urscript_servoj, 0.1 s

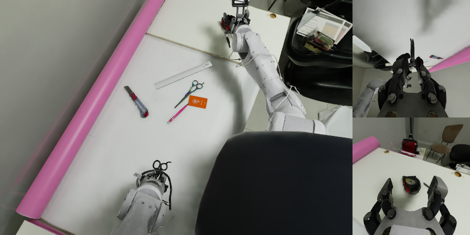R joints -94 -46 137 -76 -54 23 24, 284 -881 135, 40 -88 -27, -91 -41 0, 95. L joints 162 63 -160 -117 -173 -3 44, 316 -43 111, 13 -42 -90, 99 4 12, 13. Camera 211 23 917, 15 -35 -92, -92 -39 0
servoj([-1.6441, -0.8082, 2.3849, -1.3316, -0.9339, 0.3935, 0.4177]) # right
rq_move(52) # right
servoj([2.8260, 1.1016, -2.7944, -2.0483, -3.0170, -0.0557, 0.7725]) # left
rq_move(227) # left

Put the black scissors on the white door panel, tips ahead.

rq_move(51) # right
servoj([2.8111, 1.1315, -2.7871, -2.0220, -3.0103, -0.0287, 0.7448]) # left
rq_move(255) # left
